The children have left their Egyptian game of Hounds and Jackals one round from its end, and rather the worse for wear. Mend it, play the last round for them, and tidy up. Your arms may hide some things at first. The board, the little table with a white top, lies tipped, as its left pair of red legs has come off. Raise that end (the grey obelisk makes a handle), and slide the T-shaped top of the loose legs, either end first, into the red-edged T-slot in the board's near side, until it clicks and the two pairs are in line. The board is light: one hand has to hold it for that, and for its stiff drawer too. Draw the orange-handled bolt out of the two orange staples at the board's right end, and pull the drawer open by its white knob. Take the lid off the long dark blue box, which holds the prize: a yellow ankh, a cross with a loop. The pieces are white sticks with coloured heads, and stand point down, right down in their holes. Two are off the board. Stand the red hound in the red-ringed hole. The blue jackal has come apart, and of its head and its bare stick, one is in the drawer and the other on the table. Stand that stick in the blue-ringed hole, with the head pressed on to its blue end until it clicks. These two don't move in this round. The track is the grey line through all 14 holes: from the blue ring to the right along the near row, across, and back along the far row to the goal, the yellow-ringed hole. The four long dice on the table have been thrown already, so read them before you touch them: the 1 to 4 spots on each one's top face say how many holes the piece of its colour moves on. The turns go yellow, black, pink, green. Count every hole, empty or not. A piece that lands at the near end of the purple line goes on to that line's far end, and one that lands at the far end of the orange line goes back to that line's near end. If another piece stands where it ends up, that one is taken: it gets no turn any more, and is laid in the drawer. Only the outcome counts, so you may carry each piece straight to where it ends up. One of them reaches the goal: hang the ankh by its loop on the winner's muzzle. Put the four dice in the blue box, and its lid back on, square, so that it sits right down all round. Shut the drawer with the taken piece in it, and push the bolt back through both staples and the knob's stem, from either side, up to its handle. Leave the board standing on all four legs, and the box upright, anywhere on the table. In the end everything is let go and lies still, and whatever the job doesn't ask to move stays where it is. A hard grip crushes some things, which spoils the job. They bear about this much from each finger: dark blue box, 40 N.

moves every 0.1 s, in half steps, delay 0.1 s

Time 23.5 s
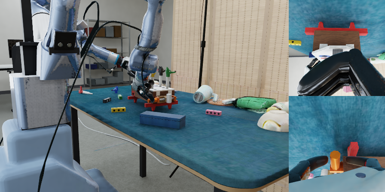C510 R507547512539590519455500590024e510455435 L490531585539557428588500547018e397447595

R499500502500500500488
R499500502500500500488
R499500502500500500488
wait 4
R486500495
R472500488
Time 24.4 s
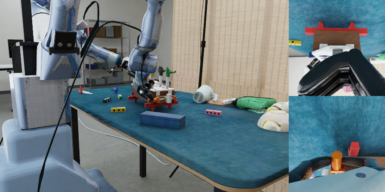C510 R507548512539590519456501590016e510456435 L490531585539557428588500547018e397447595

R462502484
R462502484
R475500490
R488500497
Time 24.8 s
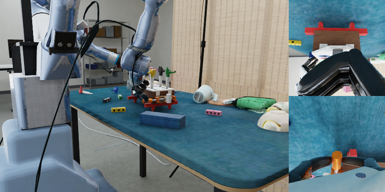C510 R501548509540590519456501590016e509457432 L490531585539557428588500547018e397447595

hold
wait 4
R473500486
R448500474
R434502469
